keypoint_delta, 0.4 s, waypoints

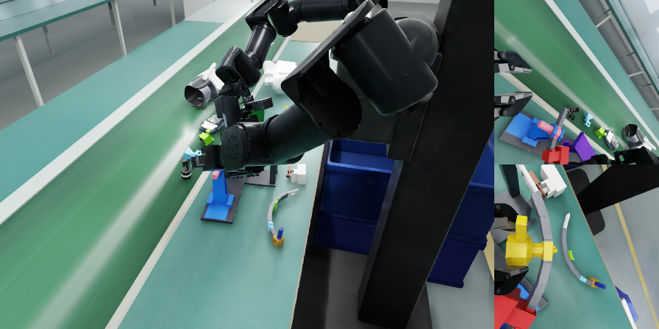R 21 643 974, 30 86 -40, -70 -8 -71, 49. L -116 517 743, -57 57 59, 81 30 50, 28. Camera 788, 0 57 82, 100 0 0

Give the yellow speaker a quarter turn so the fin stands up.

R480446526502500503496499497 L500500500496499498504501502
